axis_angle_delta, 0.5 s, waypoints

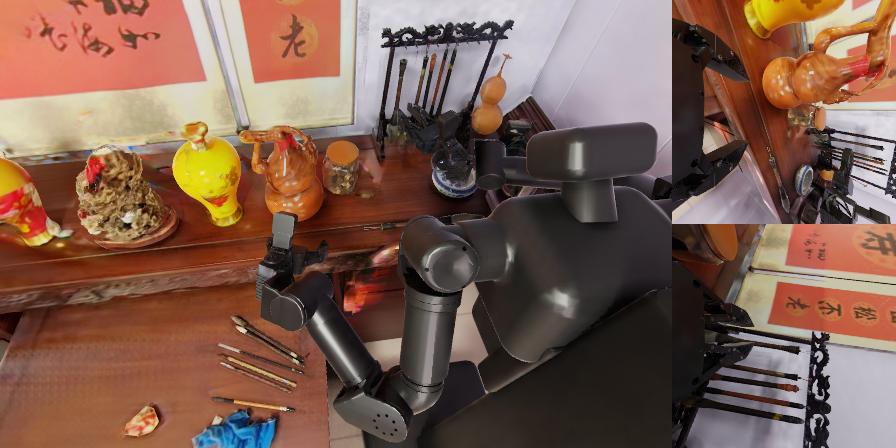R 617 106 477, 93 37 5, 36 -92 13, 31. L 271 442 351, 76 -31 -57, -36 -93 2, 103. Camera -285 424 1173, 58 -7 -81, -12 -99 0

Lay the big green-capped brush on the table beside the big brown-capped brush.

right position: 4.9 -0.2 2.2; rotation: 0.74 -0.45 -0.50 13.9; gripper: 3.2
